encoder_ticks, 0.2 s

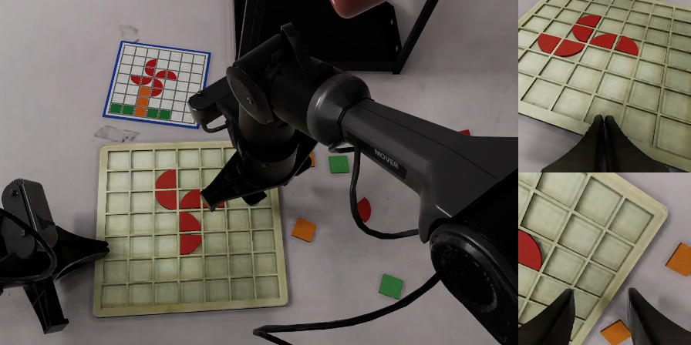R joints 37 119 -83 -4 57 5, 326 -84 41, 7 -8 -99, 56 -83 10, 38. L joints -5 119 -22 64 -59 -7, 251 111 15, 30 -78 -55, -93 -37 2, 0. Camera 5 -1 702, 45 -10 -89, -3 -99 10
2468,3398,1109,2001,2698,2109,38,1987,3405,1797,2778,1380,1973,0

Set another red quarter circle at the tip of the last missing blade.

2400,3369,1151,1979,2682,1917,38,1986,3419,1804,2773,1444,1971,0
